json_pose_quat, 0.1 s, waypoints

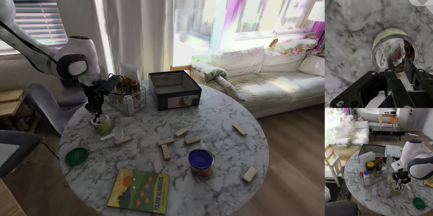R 545 84 97, -1 2 -100, -90 -44 0, 20. Camera 216 -513 565, 67 46 -58, 57 -82 1
{"arm": {"position": [0.545, 0.084, 0.097], "rotation": [0.008, -0.848, 0.529, 0.010], "gripper": 0.020}}

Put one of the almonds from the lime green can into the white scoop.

{"arm": {"position": [0.535, 0.092, 0.098], "rotation": [0.002, -0.851, 0.526, 0.010]}}
